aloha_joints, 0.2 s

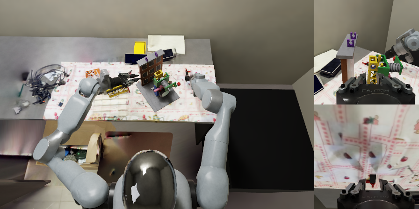R joints 41 77 -139 57 -18 -1 2, 786 -258 28, 70 7 -71, -6 100 5, 32. L joints 3 -42 20 -85 -55 31 37, 636 78 247, 45 -80 -41, -86 -51 5, 24. Camera -1 -19 1221, 43 -1 -90, -2 -100 0
[0.051, -0.730, 0.349, -1.488, -0.953, 0.546, 0.639, 0.24, 0.719, 1.338, -2.428, 0.998, -0.313, -0.022, 0.033, 0.32]

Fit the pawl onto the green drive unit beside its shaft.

[0.051, -0.730, 0.349, -1.488, -0.953, 0.546, 0.639, 0.24, 0.679, 1.335, -2.383, 0.944, -0.354, -0.005, 0.010, 0.33]
